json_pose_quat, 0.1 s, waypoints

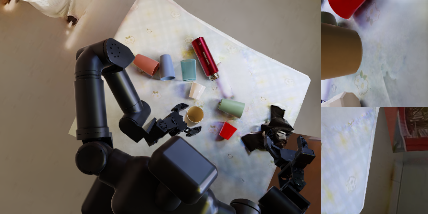R 367 -335 210, 78 22 -59, 25 -97 -3, 82. L 259 -8 135, 50 -47 -72, 54 83 -17, 63. Camera 160 101 1366, 6 3 -100, 45 -89 0
{"right": {"position": [0.367, -0.335, 0.210], "rotation": [0.069, -0.885, -0.108, -0.447], "gripper": 0.082}, "left": {"position": [0.259, -0.008, 0.135], "rotation": [0.325, 0.236, 0.898, -0.179], "gripper": 0.063}}

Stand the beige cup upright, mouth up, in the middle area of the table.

{"left": {"position": [0.257, -0.025, 0.112], "rotation": [0.407, 0.300, 0.844, -0.181], "gripper": 0.022}}
